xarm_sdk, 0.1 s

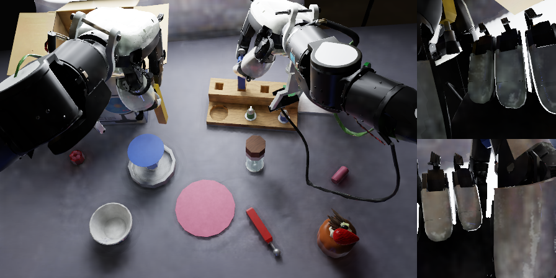R 599 -8 116, 8 87 -49, -100 10 0, 11, tips 40 89 65, 43 52 70, 22 73 5, 37 71 -9, 48 71 -25. L 485 111 203, -4 -70 -72, 100 -5 0, 11, tips 45 -89 67, 44 -51 70, 22 -72 11, 34 -72 -3, 47 -70 -18. Camera 136 -7 712, 47 7 -88, 1 -100 -8
right.set_servo_cartesian([598.8, -7.9, 116.1, 179.5, 60.5, -96.1])
right.set_gripper_position(105)
right.move_thumb(40.5, 88.8, 65.2)
right.move_index(42.7, 51.6, 70.3)
right.move_middle(22.1, 73.5, 4.7)
right.move_ring(36.7, 71.4, -9.1)
right.move_little(48.3, 70.5, -25.4)
left.set_servo_cartesian([485.1, 111.5, 203.4, -179.7, 44.3, 87.2])
left.set_gripper_position(103)
left.move_thumb(44.8, -88.7, 67.2)
left.move_index(44.0, -50.7, 70.1)
left.move_middle(21.9, -72.3, 10.9)
left.move_ring(34.4, -71.7, -3.3)
left.move_little(47.0, -70.1, -18.2)

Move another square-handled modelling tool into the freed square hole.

right.set_servo_cartesian([597.5, -7.9, 111.7, 181.7, 60.1, -93.3])
right.set_gripper_position(15)
right.move_thumb(40.5, 88.9, 65.2)
right.move_index(42.7, 51.5, 70.4)
left.set_servo_cartesian([485.1, 111.6, 203.3, -179.7, 44.3, 87.2])
left.set_gripper_position(9)
left.move_thumb(44.8, -88.9, 67.2)
left.move_index(44.0, -50.6, 70.1)
